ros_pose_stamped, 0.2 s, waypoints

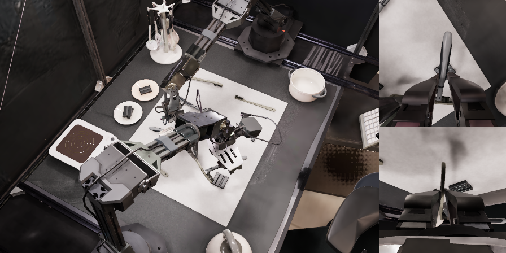R -6 121 57, -55 34 -76, -56 -83 3, 3. L -99 116 86, -14 -8 -99, -81 59 6, 10. Camera -244 589 989, 27 -49 -83, -88 -48 0
right_pose: {position: {x: -0.0063, y: 0.1208, z: 0.0571}, orientation: {x: -0.897, y: 0.278, z: 0.333, w: 0.088}}
right_gripper: {position: 0.0034}
left_pose: {position: {x: -0.0987, y: 0.1158, z: 0.0862}, orientation: {x: 0.455, y: -0.887, z: 0.004, w: 0.079}}
left_gripper: {position: 0.0104}

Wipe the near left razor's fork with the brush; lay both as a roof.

right_pose: {position: {x: 0.0204, y: 0.1168, z: 0.0535}, orientation: {x: -0.895, y: 0.291, z: 0.324, w: 0.090}}
right_gripper: {position: 0.0000}
left_pose: {position: {x: -0.1061, y: 0.1209, z: 0.0840}, orientation: {x: 0.456, y: -0.886, z: -0.010, w: 0.079}}
left_gripper: {position: 0.0000}
